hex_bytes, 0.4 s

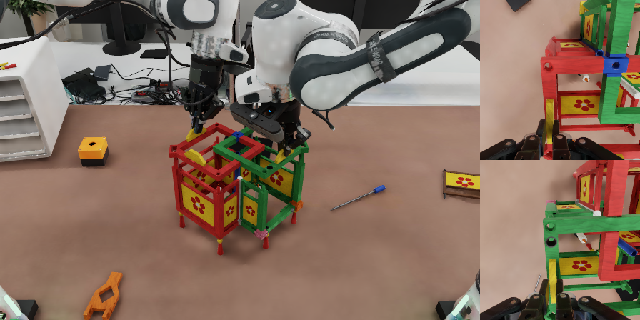R 105 531 775, 13 96 24, -74 -7 67, 9. L -102 533 869, -18 97 -19, 75 1 -67, 8. Camera 817, 0 59 81, 100 -1 0

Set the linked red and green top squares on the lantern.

8257F1876800800800FFC82781187D8067FC80DFEA
